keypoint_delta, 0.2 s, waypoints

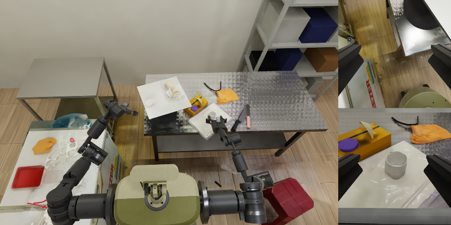R 350 1322 870, 0 49 87, 100 0 0, 77. L -268 1185 807, 16 89 42, 97 -6 -23, 78. Camera 1461, 0 82 57, 100 0 0

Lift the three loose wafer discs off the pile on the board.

R500500500495500500504500500 L535503534508490511510489521
